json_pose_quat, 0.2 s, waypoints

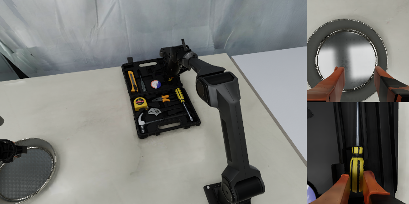R 561 -252 47, 37 0 -93, 1 -100 0, 17. L 224 332 175, 36 -4 -93, -10 -100 0, 40. Camera -92 -15 717, 60 -15 -78, -21 -98 2
{"right": {"position": [0.561, -0.252, 0.047], "rotation": [0.002, -0.982, -0.004, -0.190], "gripper": 0.017}, "left": {"position": [0.224, 0.332, 0.175], "rotation": [0.009, 0.981, -0.049, 0.186], "gripper": 0.040}}

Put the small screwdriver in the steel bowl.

{"right": {"position": [0.559, -0.234, 0.099], "rotation": [0.026, -0.976, -0.004, -0.218], "gripper": 0.000}, "left": {"position": [0.224, 0.331, 0.175]}}
